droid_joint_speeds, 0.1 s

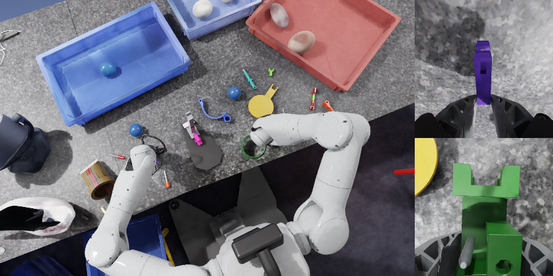R joints 33 -60 -76 -110 -140 -28 -32, 362 -295 43, 7 -26 -96, -96 -29 1, 44. L joints 15 -41 4 -88 62 -44 -39, 521 201 46, 35 -9 -93, 21 98 -1, 14. Camera 191 77 1257, 22 -10 -97, -41 -91 0

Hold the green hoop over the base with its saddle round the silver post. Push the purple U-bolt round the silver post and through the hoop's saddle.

[0.19, -0.02, -0.01, -0.10, -0.02, 0.05, -0.08, 1.00, -0.05, 0.09, -0.06, -0.07, -0.08, -0.01, 0.02, 1.00]
